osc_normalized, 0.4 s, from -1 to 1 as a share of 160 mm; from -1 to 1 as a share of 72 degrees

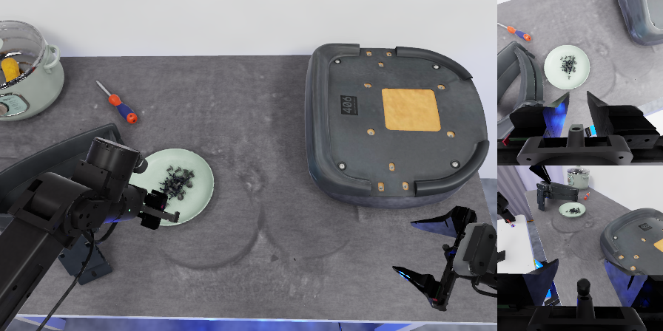R 228 -274 183, 42 71 -57, 86 -50 1, 87. L 301 180 200, 42 -17 -89, -34 -94 1, 34. Camera 11 -17 850, 49 3 -87, 2 -100 -2

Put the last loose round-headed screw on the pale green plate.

[0.000, 0.000, 0.000, 0.000, 0.000, 0.000, -1.00, -0.031, 0.002, 0.020, -0.004, -0.014, -0.006, 0.22]
